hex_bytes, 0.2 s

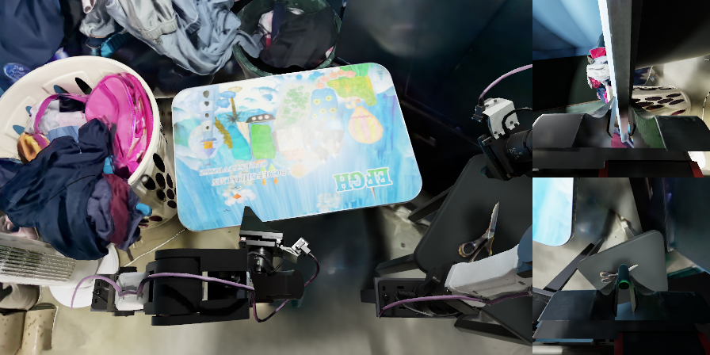R 465 735 258, -11 97 23, 85 -2 52, 20. L -78 816 181, 8 21 97, -1 98 -21, 23. Camera 1355, -4 95 32, 100 5 0

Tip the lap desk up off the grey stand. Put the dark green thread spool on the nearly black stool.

73286C80C8068067FFFFF800800800800800800FFF
